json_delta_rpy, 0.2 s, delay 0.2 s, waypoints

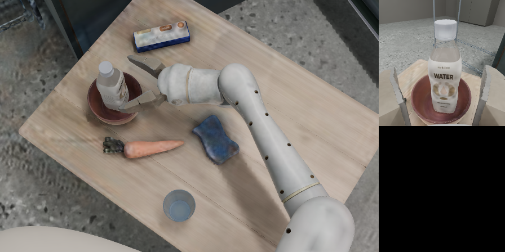R 598 248 160, -15 97 -20, 99 15 0, 100. Camera 158 -51 1311, 31 10 -94, 30 -96 0

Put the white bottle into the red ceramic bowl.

{"arm": {"position": {"x": 7.5, "y": -35.8, "z": 24.8}, "rotation": {"roll": -0.2, "pitch": -0.2, "yaw": -0.5}}}
